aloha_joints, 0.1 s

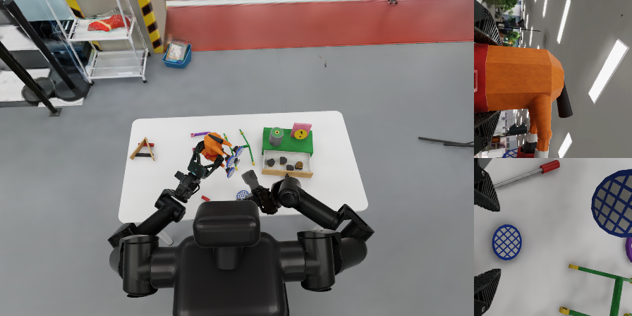R joints -22 -45 43 -126 -90 59 -53, 356 -70 74, 43 30 -85, 53 -85 -3, 75. L joints -21 32 -54 -79 36 -48 -2, 523 50 265, 71 -58 40, -63 -77 0, 72. Camera -96 -15 1280, 47 -2 -88, -3 -100 0
[-0.370, 0.566, -0.950, -1.373, 0.622, -0.837, -0.034, 0.76, -0.380, -0.778, 0.755, -2.208, -1.563, 1.034, -0.918, 0.79]

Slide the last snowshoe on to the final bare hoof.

[-0.370, 0.566, -0.950, -1.373, 0.622, -0.837, -0.034, 0.32, -0.430, -0.722, 0.769, -2.134, -1.674, 1.090, -1.032, 0.78]
